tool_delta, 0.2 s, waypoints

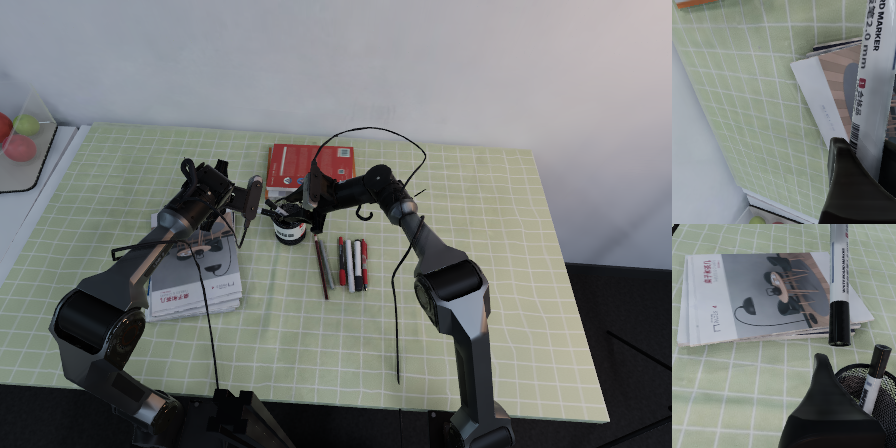R -89 722 518, -85 51 9, 2 -15 99, 40. L -245 700 524, -21 84 50, -22 46 -86, 14. Camera 910, 1 83 55, 100 -2 0

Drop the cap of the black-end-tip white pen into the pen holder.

R505499500501502499499 L500507502500502491486
